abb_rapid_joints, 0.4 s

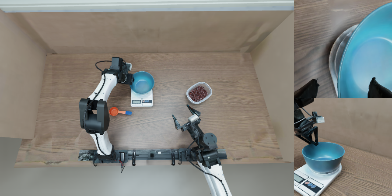R joints 16 1 2 0 -16 -7, 216 -145 226, 85 53 2, 52 -84 12, 91. L joints -7 118 90 -39 17 3, 470 143 111, 34 -32 -88, -27 -93 23, 46. Camera 38 26 912, 35 1 -94, -2 -100 -1
T_ROB_R: MoveAbsJ [16.3,0.6,1.5,0.1,-15.6,-6.6], vmax, fine, tool0;
T_ROB_R: g_MoveTo 91.2;
T_ROB_L: MoveAbsJ [-7.2,117.6,89.7,-38.8,16.5,2.5], vmax, fine, tool0;
T_ROB_L: g_MoveTo 46.1;

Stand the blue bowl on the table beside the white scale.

T_ROB_L: MoveAbsJ [-8.1,119.9,88.6,-36.0,15.3,0.3], vmax, fine, tool0;
T_ROB_L: g_MoveTo 45.0;
